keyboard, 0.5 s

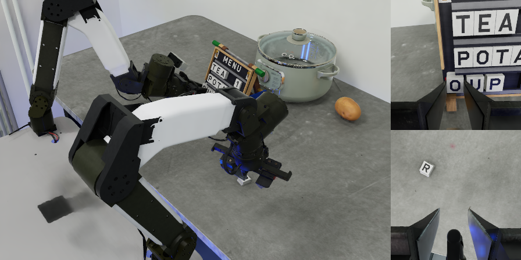R 121 635 649, 19 94 27, 82 0 -57, 37. L 20 668 1068, 79 36 51, 53 3 -85, 22. Camera 736, 0 61 79, 100 0 0

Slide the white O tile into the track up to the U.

L> d2 s1 k1 l1 x2
